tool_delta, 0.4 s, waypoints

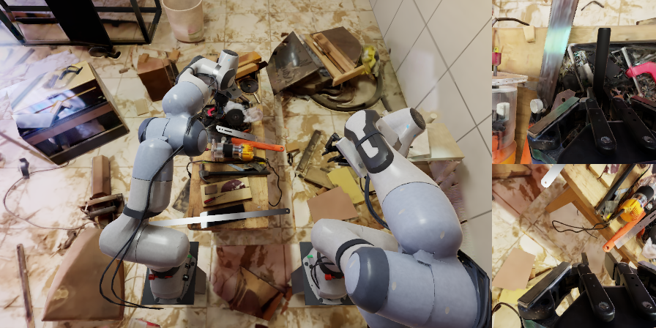R 306 867 502, -44 88 17, -62 -44 65, 30. L -150 1064 841, -25 94 -24, -12 22 97, 16. Camera 1118, 0 88 48, 100 0 0

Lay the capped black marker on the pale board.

R500500500500499499501 L534493483500508500484
